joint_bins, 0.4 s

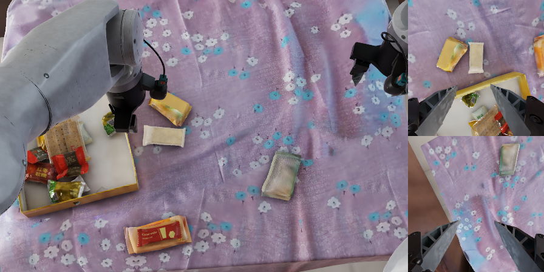R joints 54 -63 -121 -105 6 -32 4, 294 -444 157, 0 0 -100, 71 71 0, 65. L joints -6 -95 45 -54 -45 14 -59, 472 -23 86, -2 0 -100, -87 49 2, 61. Camera 100 2 825, 34 -17 -93, -44 -90 0

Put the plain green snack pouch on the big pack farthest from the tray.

128 128 128 128 128 128 128 202 134 133 132 150 128 116 118 192
